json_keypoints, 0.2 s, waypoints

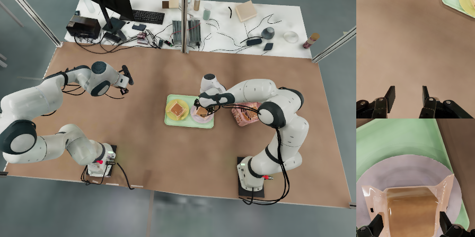R 380 -172 39, -26 -3 -96, -40 -91 14, 88. L 423 381 243, 25 -5 -97, -84 -51 -19, 46. Camera -146 -16 1266, 35 2 -94, 8 -100 1
{"right": {"points": [411.1, -168.2, 155.2, 401.2, -123.3, 31.9, 358.6, -221.0, 46.8]}, "left": {"points": [392.7, 387.4, 358.7, 395.2, 364.2, 236.4, 450.8, 398.0, 249.1]}}

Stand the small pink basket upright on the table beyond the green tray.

{"right": {"points": [413.0, -167.1, 182.1, 402.9, -122.6, 58.8, 360.8, -220.4, 73.8]}, "left": {"points": [392.8, 387.4, 358.9, 395.2, 364.1, 236.6, 450.7, 397.9, 249.1]}}
